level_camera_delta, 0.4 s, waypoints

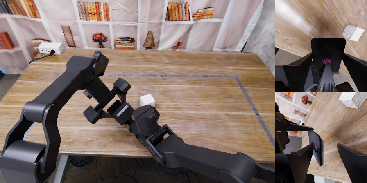R -38 533 351, -48 47 74, 55 82 -17, 51. L -77 515 377, 39 92 5, 68 -32 65, 60. Camera 644, 0 73 68, 100 0 0

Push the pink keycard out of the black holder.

R510504490498500499499 L500500500501500501460
